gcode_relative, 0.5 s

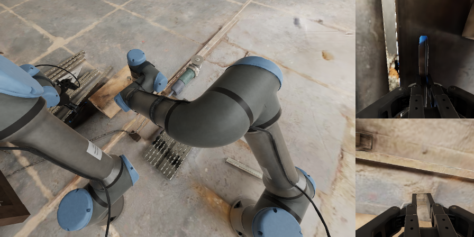R 568 243 26, 5 16 -99, -94 34 1, 18. L 444 611 28, 0 0 -100, -32 -95 0, 12. Camera 77 -38 734, 45 8 -89, 8 -100 -5

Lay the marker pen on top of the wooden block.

T1 G91 G1 X30.1 Y7.7 Z102.3 A-0.4 B-0.3 C-1.4 S0.0
T2 G91 G1 X1.3 Y-5.5 Z92.8 A0.0 B0.2 C25.4 S0.0
